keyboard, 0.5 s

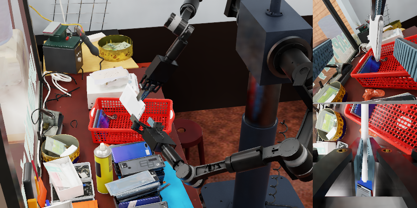R -63 1129 1749, -53 85 2, 77 48 42, 5. L -62 1159 1643, -45 -3 89, 78 47 41, 76. Camera 1394, 0 55 83, 100 0 0

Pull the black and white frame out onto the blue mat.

R> x5 L> d6 f17 w34 i2 j2 x53
